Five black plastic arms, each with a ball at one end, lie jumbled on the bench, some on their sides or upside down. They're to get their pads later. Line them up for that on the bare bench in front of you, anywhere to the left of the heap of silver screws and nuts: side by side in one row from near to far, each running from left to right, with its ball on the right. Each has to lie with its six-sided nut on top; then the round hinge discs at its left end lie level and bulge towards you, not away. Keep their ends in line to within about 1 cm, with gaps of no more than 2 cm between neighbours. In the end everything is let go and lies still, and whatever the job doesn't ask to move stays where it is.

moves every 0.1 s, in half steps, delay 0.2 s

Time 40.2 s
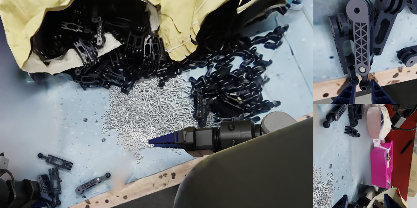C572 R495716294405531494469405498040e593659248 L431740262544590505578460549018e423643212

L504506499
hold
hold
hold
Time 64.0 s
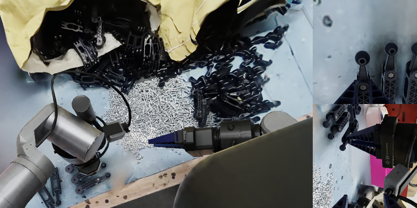C572 R495716294405531494470405498039e594658249 L453742290501600500546499411013e432639239

L497514497
L497508497
L497508497
L499512497
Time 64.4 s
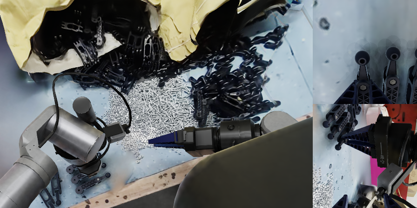C572 R495716294405531494470405498039e594658249 L453745289501600499546499411013e434640239

L499510497
L499504497499500502514
L499502497499500502506
hold
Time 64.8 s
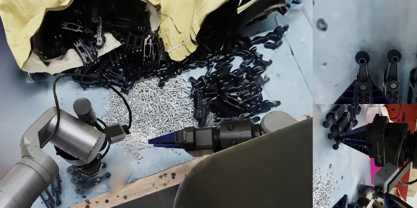C572 R495716294405531494470405498039e594658249 L453746289501600500546499411015e435641239

hold
hold
hold
hold
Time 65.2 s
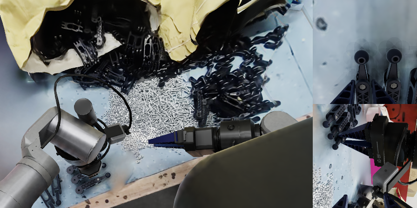C572 R495716294405531494470405498039e594658249 L453746289500600499546499411019e434641239

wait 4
L499488502
L499476502
L487454496502496501500
L476436488503492499500
L459458476501486498512
L449486469501482498512
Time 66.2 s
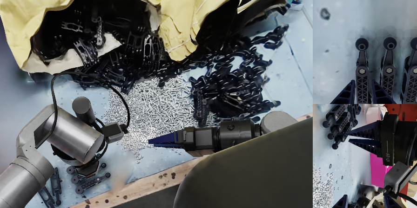C572 R495716294405531494470405498039e594658249 L450738287500600499549500413019e429638236

L447498462500480500506
L467498477500488500500
L476498484500492500500
L473498485503490499500
